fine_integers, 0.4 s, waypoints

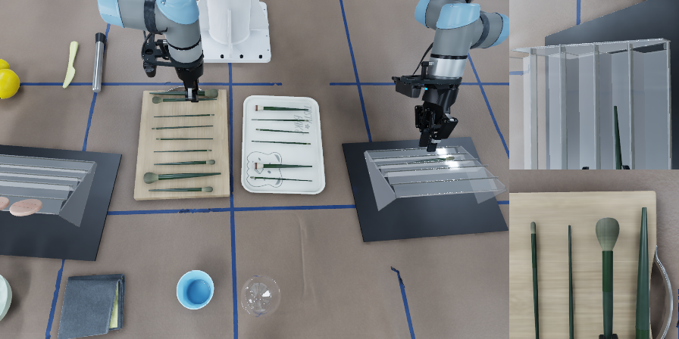R 290 -105 53, 0 0 -100, -100 0 0, 7. L 474 496 91, 65 2 -76, -76 -3 -65, 32. Camera 847 -13 808, -40 8 -91, 6 100 6
29041,-10505,5345,22199,-22211,47,724,47423,49628,9139,-18433,17777,-6524,3205

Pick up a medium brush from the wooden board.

29063,-10451,5442,22203,-22220,39,7,47860,45814,8169,-20521,17448,-6297,3174
